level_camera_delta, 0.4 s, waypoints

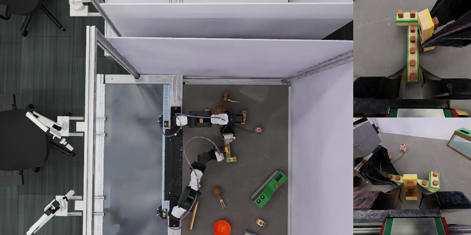R 264 1940 -168, 93 20 31, 31 3 -95, 31. L 284 1985 -100, 9 49 -86, -99 0 -10, 31. Camera 2009, -3 100 2, 100 3 0

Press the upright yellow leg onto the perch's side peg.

R501506504500500500469 L500500499500500501469
